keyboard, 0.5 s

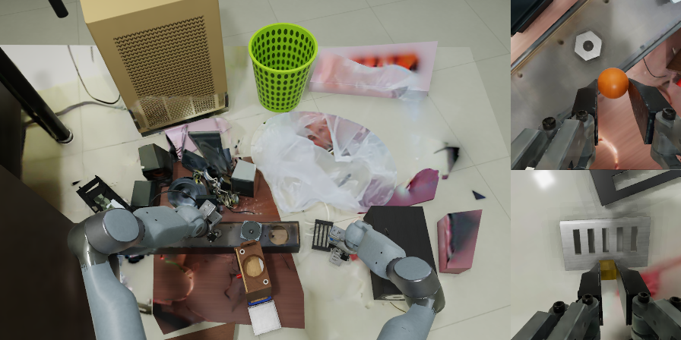R 337 1503 419, 1 100 4, 47 -4 88, 14. L -182 1341 452, 14 98 16, 78 -1 -62, 24. Camera 1528, -1 88 48, 100 2 0

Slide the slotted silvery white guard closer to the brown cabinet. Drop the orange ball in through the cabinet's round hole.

R> a17 s19 k1 e9 x14 L> d6 r44 s38 i1 e6 l1 x11
